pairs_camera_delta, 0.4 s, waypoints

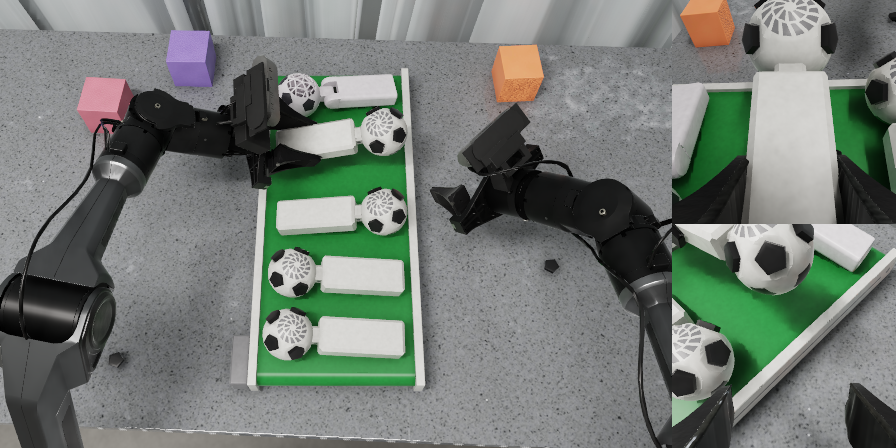R 154 -57 825, -52 -20 83, 71 -64 30, 60. L -38 -109 871, 86 9 49, 8 94 -32, 44. Camera 850, -1 -42 -91

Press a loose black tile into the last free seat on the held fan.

R: position x=+0 y=+0 z=+0 rotation rx=+0.3 ry=+0.3 rz=+0.0 grip=-1 | L: position x=+0 y=+16 z=+34 rotation rx=-4.6 ry=-0.7 rz=+0.4 grip=-44
